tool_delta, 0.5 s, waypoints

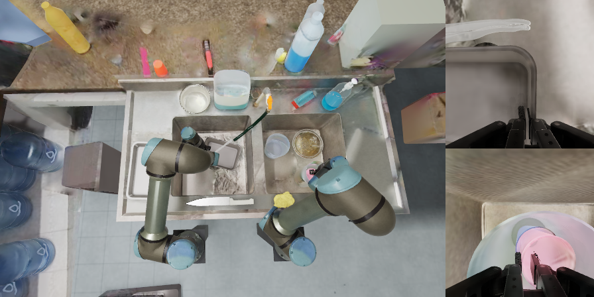R 541 1367 184, 5 100 -1, -100 5 -2, 15. L -118 1536 364, 23 97 -7, -94 24 26, 5. Camera 1575, 0 97 24, 100 0 0

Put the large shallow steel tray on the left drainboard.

R499499427500500500501 L521478380500508530495
